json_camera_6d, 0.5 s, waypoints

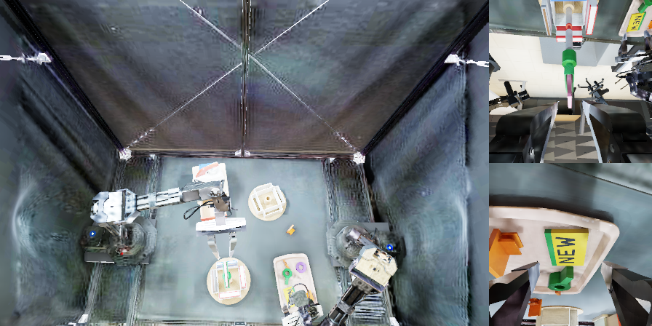R 193 546 1086, -18 -12 98, -96 25 -15, 61. L -63 285 868, 8 95 30, 99 -10 6, 28. Camera 1256, 2 -44 -90
{"right": {"position": [0.193, 0.546, 1.086], "rotation": [0.228, 0.960, 0.163, -0.956, 0.252, -0.148], "gripper": 0.061}, "left": {"position": [-0.063, 0.285, 0.868], "rotation": [-0.087, -0.296, 0.951, 0.993, -0.103, 0.059], "gripper": 0.028}}

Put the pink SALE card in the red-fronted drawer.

{"right": {"position": [0.193, 0.546, 1.086], "rotation": [0.228, 0.960, 0.163, -0.956, 0.252, -0.148], "gripper": 0.061}, "left": {"position": [-0.060, 0.318, 0.878], "rotation": [-0.087, -0.297, 0.951, 0.993, -0.101, 0.060], "gripper": 0.028}}
